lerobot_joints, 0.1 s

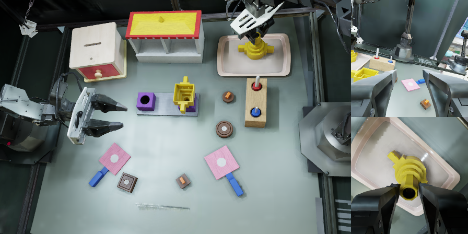R joints -54 6 20 -1 63 -1, 285 -255 84, 1 -1 -100, 62 -78 1, 24. L joints -2 -13 66 -2 -53 -13, -8 80 210, -1 -100 0, -97 1 26, 41. Camera -241 -192 854, 33 20 -92, 7 -98 -18
{"right_j1.pos": -53.8, "right_j2.pos": 6.1, "right_j3.pos": 20.2, "right_j4.pos": -0.5, "right_j5.pos": 62.8, "right_j6.pos": -0.7, "right_grip.pos": 38, "left_j1.pos": -2.4, "left_j2.pos": -13.3, "left_j3.pos": 66.1, "left_j4.pos": -2.2, "left_j5.pos": -53.4, "left_j6.pos": -13.4, "left_grip.pos": 64}

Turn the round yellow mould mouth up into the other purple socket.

{"right_j1.pos": -54.0, "right_j2.pos": 5.1, "right_j3.pos": 19.2, "right_j4.pos": -0.2, "right_j5.pos": 63.4, "right_j6.pos": -1.0, "right_grip.pos": 19, "left_j1.pos": -3.0, "left_j2.pos": -19.6, "left_j3.pos": 63.8, "left_j4.pos": -3.9, "left_j5.pos": -46.5, "left_j6.pos": -5.3, "left_grip.pos": 73}
